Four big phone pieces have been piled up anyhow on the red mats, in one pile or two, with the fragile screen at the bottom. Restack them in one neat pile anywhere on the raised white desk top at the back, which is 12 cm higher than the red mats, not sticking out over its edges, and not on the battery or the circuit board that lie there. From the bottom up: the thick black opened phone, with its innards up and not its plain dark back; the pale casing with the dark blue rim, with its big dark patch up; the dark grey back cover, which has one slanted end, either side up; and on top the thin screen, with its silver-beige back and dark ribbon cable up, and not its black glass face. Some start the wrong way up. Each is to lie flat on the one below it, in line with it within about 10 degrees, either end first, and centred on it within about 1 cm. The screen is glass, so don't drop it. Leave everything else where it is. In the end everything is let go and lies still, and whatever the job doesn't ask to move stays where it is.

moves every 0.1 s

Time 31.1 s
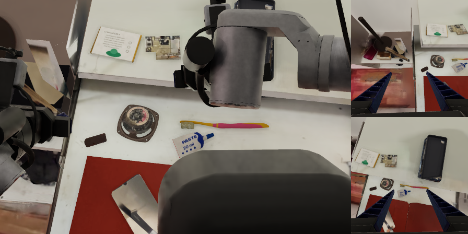C562 R513724389494587550599500511090e575643337 L436731380507574566599500490098e392684284

R465518450500486500500
R467529451500487500500
R469535454500487499500
R470538454499487499500
R470537456499488500500
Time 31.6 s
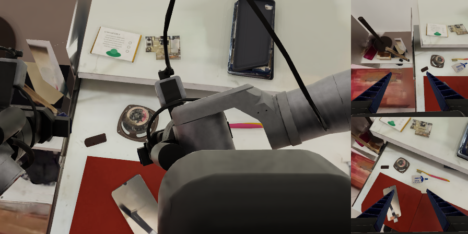C562 R496739366483586548594500534090e567651339 L436731380507574566599500490098e392684284

R472536457499488500500
R473535458499488499500
R477530465499491499500
R482524472500493500500
R489516483500495500500
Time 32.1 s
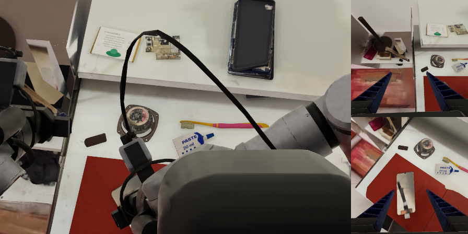C562 R484754348475587543586500550090e555662338 L436731380507574566599500490098e392684284

R494511489500497499500
R496504497
R500501499
R501500501
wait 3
R501504498500500500491
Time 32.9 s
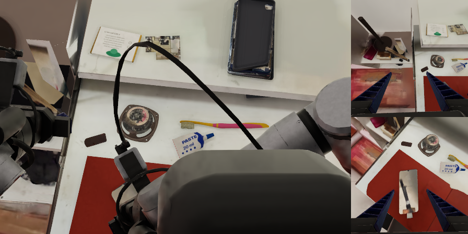C562 R482756346474587543585500552088e553664337 L436731380507574566599500490098e392684284

R502508496500500500491
R503516490500501500494
R504521486
R504520489
R503516494
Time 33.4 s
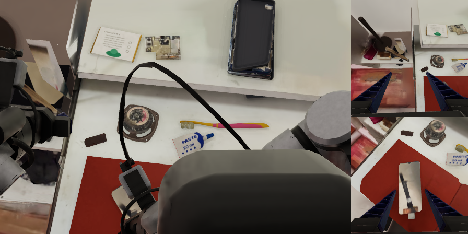C562 R484764341475586543586500551081e553670336 L436731380507574566599500490098e392684284

R501511498e505517495
R500508499e506516495
R501504500
R501502501
R502502500
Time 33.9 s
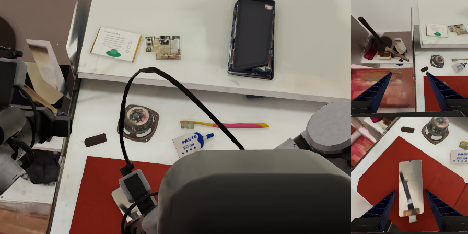C562 R483767341474586543586500551081e554675335 L436731380507574566599500490098e392684284

R502502500
R502502500
R502502500
R502502500
R502502500
R502502500499501499495
R502502500499501499495
R502502500500500500492
R502502500500500500492
R503502499499500499492
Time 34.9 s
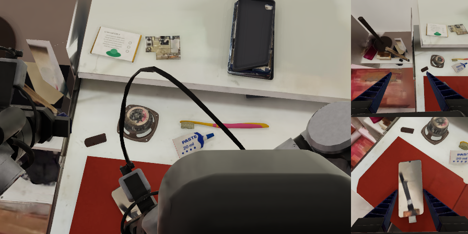C562 R483767341474586543586500551070e554675335 L436731380507574566599500490098e392684284

R502502499499500499492
R502502499500500499492
R502502500500500500492
R502502500500500500495
R502502499499501499495
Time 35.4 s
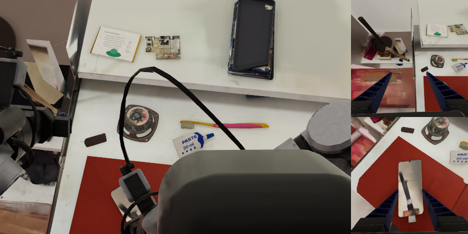C562 R483767341474586543586500551066e554675335 L436731380507574566599500490098e392684284

R502502499499501499506
R502502499
R502502499
R502502499
R502495500
R502488500
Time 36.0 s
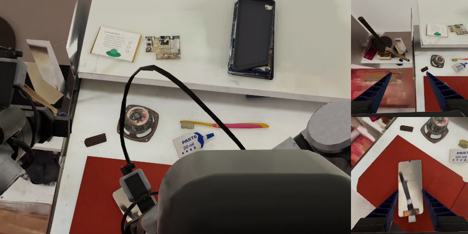C562 R484766341475587543586500551066e555673335 L436731380507574566599500490098e392684284

R506474510500502500500
R510465518500505500500
R516457530501508501500
R520454535500509501500
R522453539500510500500
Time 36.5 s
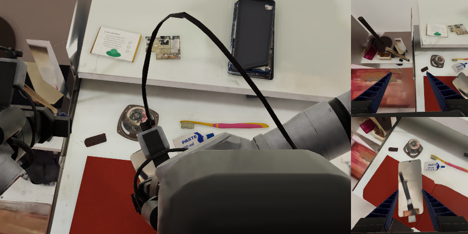C562 R493747353481588544592500539066e563661338 L436731380507574566599500490098e392684284

R520453539501511500500
R522453540501511500500
R523454541500511500500
R526462546500512501500
R529470549501512501500
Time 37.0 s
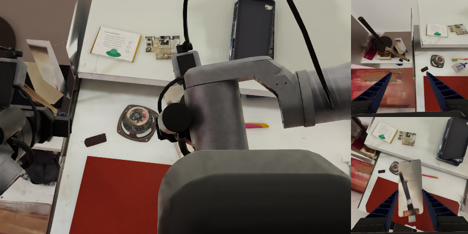C562 R506726374491588546598500520066e573647338 L436731380507574566599500490098e392684284

R532483552500512500500
R532491553500512500500
R535497554500512501500
R535499554500512501500
R535500553499512500500
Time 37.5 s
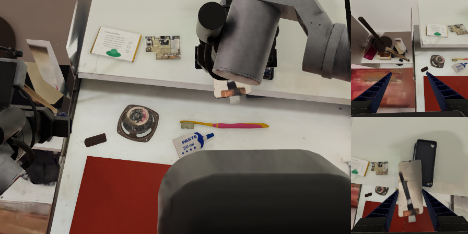C562 R524723401501589546600499500066e576647337 L436731380507574566599500490098e392684284

R533500552499512500500
R529502545500511501500
R524504538500509501500
R513511521500505500500
R506515508
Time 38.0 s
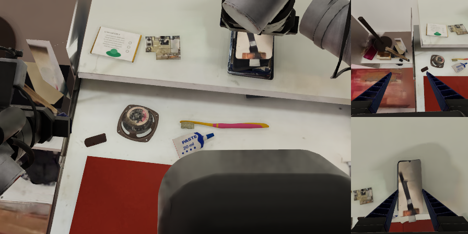C562 R535726418507589545599499487066e569651339 L436731380507574566599500490098e392684284

R501514501
R501508501
R500504500
R500503500
R500502500
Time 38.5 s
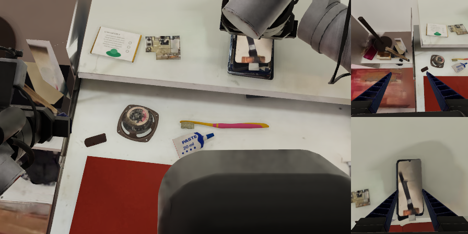C562 R535729419507589546599499486066e568653339 L436731380507574566599500490098e392684284

R500502499
R500502499
R500502499
R500502499
R500502499
R500502499
R500502499
R500499498
R499497497500501501500
R499499497
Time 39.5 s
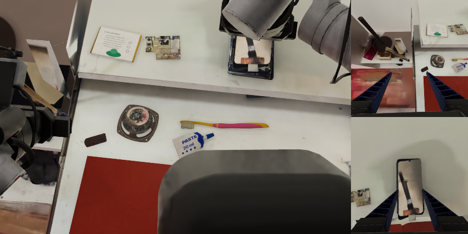C562 R535728418507589545599500486066e569652339 L436731380507574566599500490098e392684284

R500502499
R500502500
hold
hold
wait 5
R500501500500500500522
